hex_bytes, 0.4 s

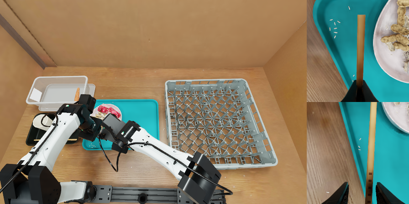R -150 708 165, -33 94 7, 25 2 97, 29. L -274 729 210, 1 100 -4, 29 3 96, 5. Camera 842, 0 88 47, 100 0 0

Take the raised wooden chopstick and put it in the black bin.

7C17FD7C07F37FA800B1F88D8007F48077FF80AFFF
